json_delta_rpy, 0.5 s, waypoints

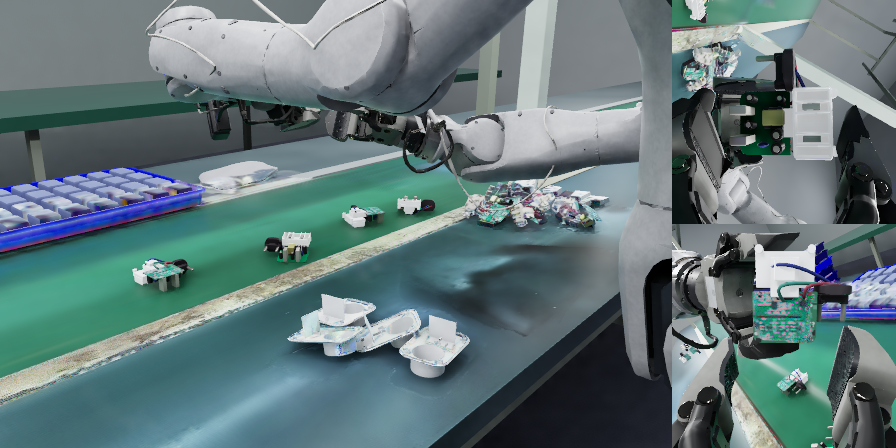R 531 11 227, 64 71 29, 74 -46 -49, 63. L 568 49 249, 19 -94 -30, 46 -19 87, 75. Camera -154 734 355, 65 -69 -31, -73 -69 0

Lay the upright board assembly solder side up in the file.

{"right": {"position": {"x": 11.1, "y": 17.2, "z": 2.7}, "rotation": {"roll": -0.8, "pitch": 0.6, "yaw": 0.7}, "grip": 0.51}, "left": {"position": {"x": 0.0, "y": -0.1, "z": 0.0}, "rotation": {"roll": 0.0, "pitch": -0.1, "yaw": 0.0}, "grip": 0.47}}
